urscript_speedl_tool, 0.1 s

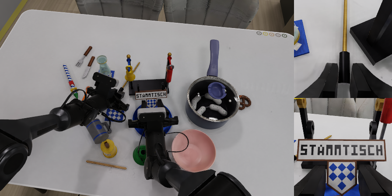R 15 639 341, -6 19 98, 100 -2 6, 34. L -107 682 408, 35 66 67, 89 0 -46, 12. Camera 698, 0 87 50, 100 0 0

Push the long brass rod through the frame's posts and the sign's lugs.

speedl(in_tool([0.000, 0.000, 0.000, 0.00, 0.00, 0.00]), a=5) # right
rq_move(255) # right
speedl(in_tool([0.033, 0.002, -0.038, 0.01, -0.03, -0.02]), a=5) # left
rq_move(255) # left
